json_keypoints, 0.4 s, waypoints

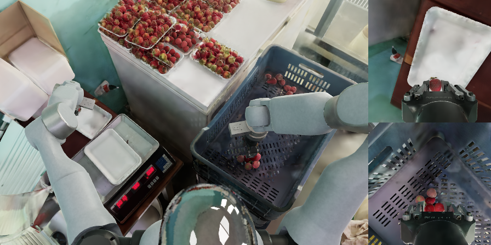R 371 -191 201, 0 0 -100, 99 14 0, 45. L 644 540 48, 28 24 -93, -94 24 -23, 28. Camera -30 22 1277, 44 2 -90, 0 -100 -2
{"right": {"points": [371.1, -191.6, 321.3, 339.1, -195.9, 201.3, 403.0, -186.9, 201.3]}, "left": {"points": [609.9, 512.0, 159.2, 621.5, 546.1, 42.2, 666.5, 534.4, 53.0]}}

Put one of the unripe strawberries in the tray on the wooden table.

{"right": {"points": [371.2, -191.7, 321.4, 339.7, -196.0, 201.4, 402.7, -187.1, 201.4]}, "left": {"points": [613.0, 513.8, 144.1, 617.4, 549.5, 25.2, 677.7, 534.0, 40.0]}}
